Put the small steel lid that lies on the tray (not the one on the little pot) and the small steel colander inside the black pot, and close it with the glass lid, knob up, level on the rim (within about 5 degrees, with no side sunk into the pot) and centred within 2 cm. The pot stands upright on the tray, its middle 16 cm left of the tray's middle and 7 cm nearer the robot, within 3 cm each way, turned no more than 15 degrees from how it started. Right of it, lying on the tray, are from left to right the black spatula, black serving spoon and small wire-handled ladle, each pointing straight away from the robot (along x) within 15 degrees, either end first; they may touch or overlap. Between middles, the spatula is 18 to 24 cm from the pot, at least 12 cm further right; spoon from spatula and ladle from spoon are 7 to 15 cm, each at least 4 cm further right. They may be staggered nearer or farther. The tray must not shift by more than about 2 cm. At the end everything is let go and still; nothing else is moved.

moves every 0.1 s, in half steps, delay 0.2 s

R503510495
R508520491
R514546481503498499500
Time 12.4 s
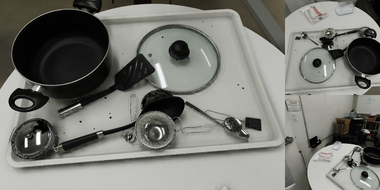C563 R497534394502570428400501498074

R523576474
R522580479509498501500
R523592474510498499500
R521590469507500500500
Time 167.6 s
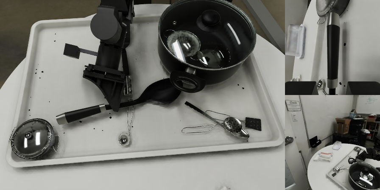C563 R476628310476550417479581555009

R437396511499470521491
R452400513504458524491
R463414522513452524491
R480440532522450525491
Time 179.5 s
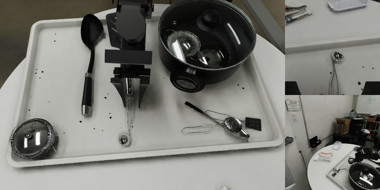C563 R491632311497554416400501505034

R494516513509496501500
R494516513507496500500
R494516513507496500500
R494518513507496500500
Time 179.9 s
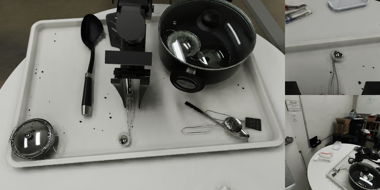C563 R491632311497554416400501504034

R494516513508496502500
R493514512506498501500
R496508507
R498504503
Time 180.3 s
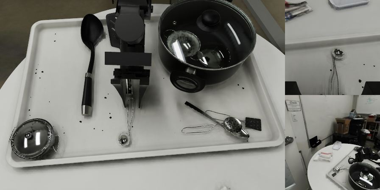C563 R490633313498556417400501503034

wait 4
R500500500
R500498500
R500498500500500500466
R500498500500500500466
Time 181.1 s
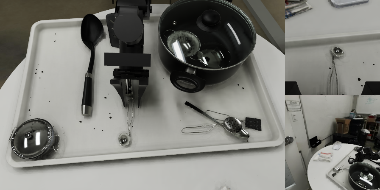C563 R490634313498557418400501503033

R502498501500500500480
R500498500502500501487
R500498500502500501487
R500498500500500500487
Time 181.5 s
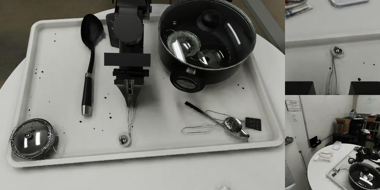C563 R490634313499557418400501502013

R501494498
R502490497
R502486497
R500480496
R500464496
R500450496
R500428496
R501406494
R501398487
R500392477490500501490
R501406472488500500490
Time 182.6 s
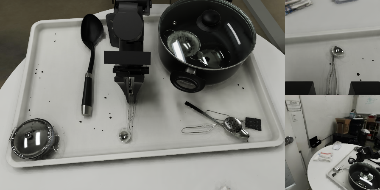C563 R490631316499561421400501502013

R500424477488500500490
R500440481490500501490
R500446481490500501490
R500444481490500501490
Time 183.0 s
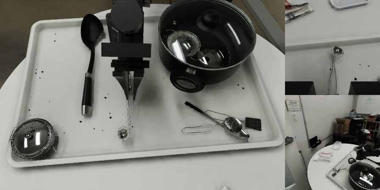C563 R490626315499561421400501502013

R499442478488500500490
R499444478488500500490
R499450478490502501490
R499470486493500500490
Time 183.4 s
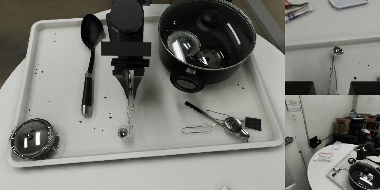C563 R490622314499559419400501502013

R501492494
R501506498
R500510500
R500510500
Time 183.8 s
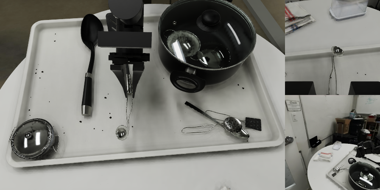C563 R490618312499557418400501502013

R500510500
R500510500
R500508500
R500510500
R500510500
R500510500
R501510503
R501510503
R501512503
R501512503
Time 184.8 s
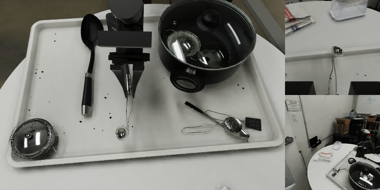C563 R490617312499556417400501502013

R501510503
R501506503
hold
hold
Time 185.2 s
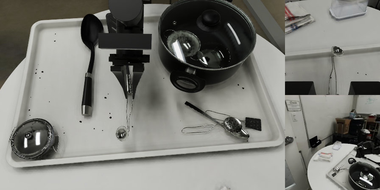C563 R490619312499557418400501502013

hold
R494492506
R486486508
R466470521
R445456532
R426442537497502501490
R414418525490502501490
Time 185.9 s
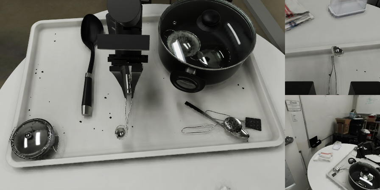C563 R488623317499561421400501503013

R425408511485500502490
R431416509485498502490
R435432514485498502490
R432448527490498501490
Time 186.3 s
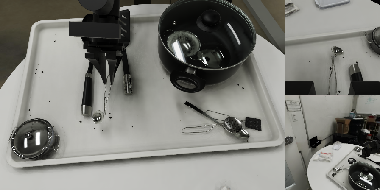C563 R473619323495561421400501507013

R454456519492496502490
R448456520492498502490
R444450520489498503490
R433446525489498503490
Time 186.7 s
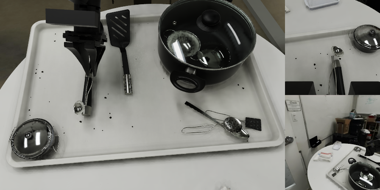C563 R462619329494561421400501509013

R451444512489496503490
R441446513489498503490
R440450517489498503490
R439456524489498503490
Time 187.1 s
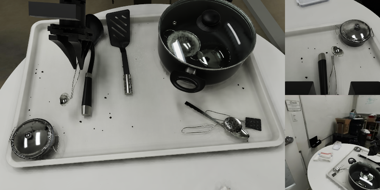C563 R452619334492561421401501511013

R437472527489496503490
R431486528491498504490
R450484516491496504490
R463506515493494503490
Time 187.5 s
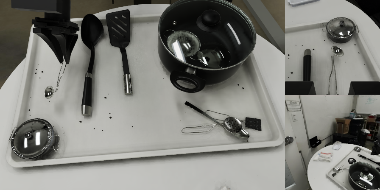C563 R443620339491560420401502512013

R477528514495494501490
R487538513497492501490
R494550513500494500490
R492542509
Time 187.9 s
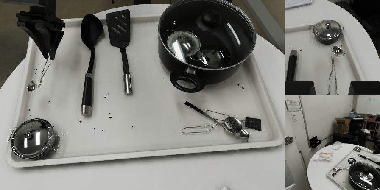C563 R436623342491558419401500512013

R487528502
R488508497495496501490
R491504495495496501490
R495504492495496501490
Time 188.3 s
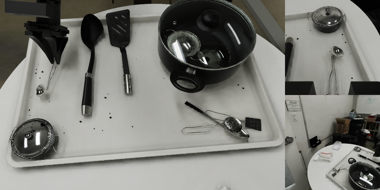C563 R435629343492559420401501511013

R497512493495496501490
R501514498
R502518501
R500516500
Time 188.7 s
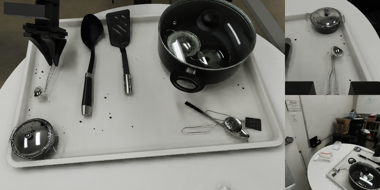C563 R435630342492558419401500510013

R498508499
R498504499
R499500497
hold
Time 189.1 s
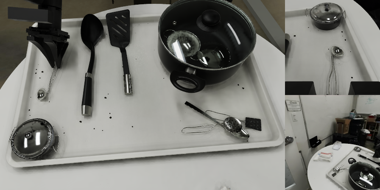C563 R435633343492558419401501510013

hold
hold
hold
hold
hold
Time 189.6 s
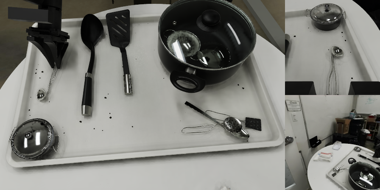C563 R435633342492557418400501510013

R499500502500500500519
R499500502500500500519
R500500500500500500518
R501502503
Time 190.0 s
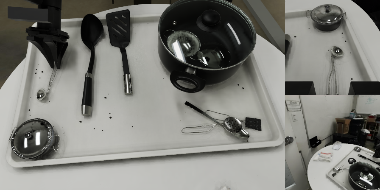C563 R435633342493557418400500509032

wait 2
R501494503
R501488505
R502466508
R502444513
R503408514
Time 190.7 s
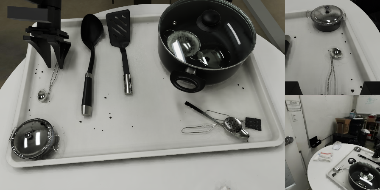C563 R435633343493557418400501509032

R502376508
R514354508496500502540
R525350513496498502540
R548360529502498501530
